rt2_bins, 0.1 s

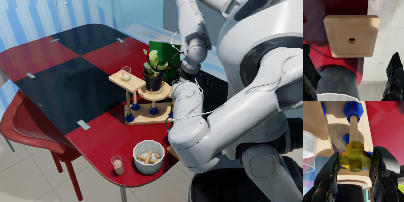R 253 -131 147, 27 -1 -96, 10 99 1, 45. L 228 69 53, 0 0 -100, -73 68 0, 105. Camera 308 780 851, 5 -77 -63, -100 -7 0

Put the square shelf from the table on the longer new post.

0 128 128 128 128 128 128 255 128 128 128 128 128 128 31
